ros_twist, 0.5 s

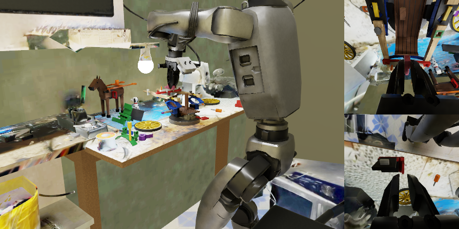R 168 -255 64, 0 4 -100, -19 98 4, 14. L 294 18 113, 15 -3 -99, 18 98 0, 10. Camera -363 749 302, 64 -71 -29, -74 -67 0

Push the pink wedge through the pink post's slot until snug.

right_twist: {linear: {x: 0.000, y: 0.000, z: 0.000}, angular: {x: 0.00, y: 0.00, z: 0.00}}
right_gripper: {position: 0.015}
left_twist: {linear: {x: -0.003, y: -0.002, z: 0.000}, angular: {x: 0.00, y: 0.02, z: -0.01}}
left_gripper: {position: 0.025}
